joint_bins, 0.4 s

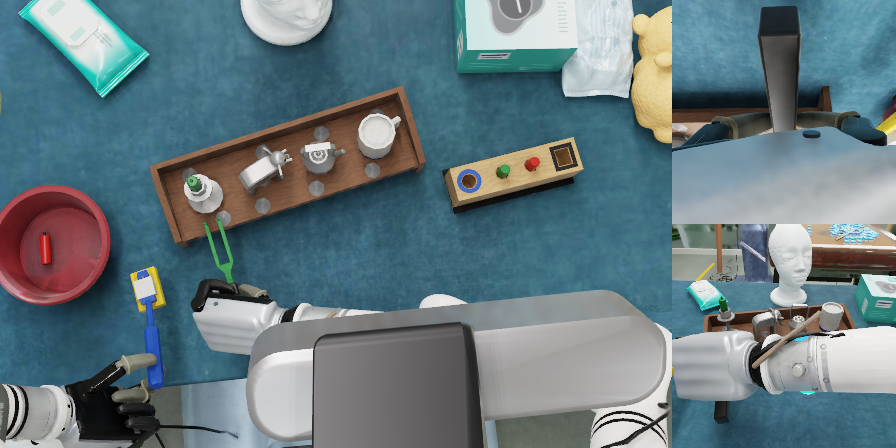R joints 34 -117 44 -98 63 15 98, 288 115 109, 56 9 -82, -17 99 -1, 17, tips -6 78 129, -6 121 135, -13 89 82, -31 89 77, -50 95 73. L joints -87 -64 66 -107 124 61 -207, 206 211 163, 55 -81 -19, -45 -10 -89, 17, tips -6 73 128, -5 116 135, 6 83 82, 24 84 76, 43 90 74. Camera 210 -16 1111, 15 -2 -99, -12 -99 0

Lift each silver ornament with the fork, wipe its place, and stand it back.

164 149 115 146 169 94 122 0 128 128 128 128 128 128 128 128 128 128 128 128 128 128 128 128 128 128 128 128 128 128 0 128 128 128 128 128 128 128 128 128 128 128 128 128 128 128
